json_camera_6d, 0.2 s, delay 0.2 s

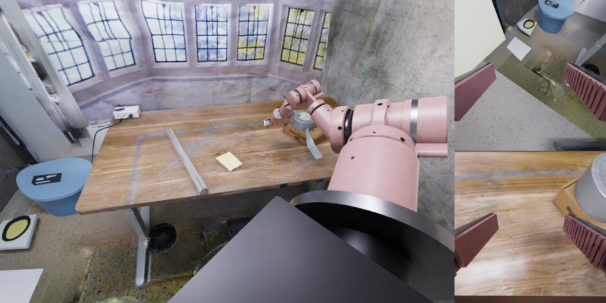R 242 -128 1070, 4 16 99, 99 -10 -2, 79. L -719 533 505, -52 18 84, 71 -46 54, 81. Base. Head -45 41. Camera 724, 0 -75 -66
{"right": {"position": [0.242, -0.128, 1.070], "rotation": [-0.092, -0.982, 0.163, 0.995, -0.097, -0.024], "gripper": 0.079}, "left": {"position": [-0.719, 0.533, 0.505], "rotation": [-0.481, -0.870, -0.111, 0.706, -0.460, 0.538], "gripper": 0.081}, "base": [0.000, 0.000, 0.000], "head": [-0.784, 0.715]}

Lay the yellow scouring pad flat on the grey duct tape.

{"right": {"position": [0.028, -0.007, 1.020], "rotation": [-0.412, -0.911, -0.012, 0.831, -0.381, 0.406], "gripper": 0.081}, "left": {"position": [-0.719, 0.533, 0.505], "rotation": [-0.481, -0.870, -0.111, 0.706, -0.460, 0.538], "gripper": 0.081}, "base": [0.000, 0.000, 0.000], "head": [-0.782, 0.714]}
